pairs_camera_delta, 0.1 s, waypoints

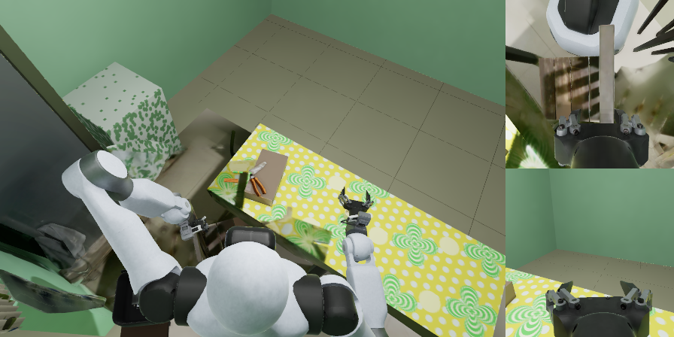R 434 86 1228, 25 -64 72, 97 20 -15, 90. L -233 291 1285, 13 49 86, -94 33 -5, 61. Camera 1965, 0 -53 -85

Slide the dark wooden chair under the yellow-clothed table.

R: position x=+0 y=-1 z=+0 rotation rx=+0.0 ry=+0.0 rz=+0.0 | L: position x=+33 y=-12 z=-4 rotation rx=+0.8 ry=+2.6 rz=+1.1 grip=-2
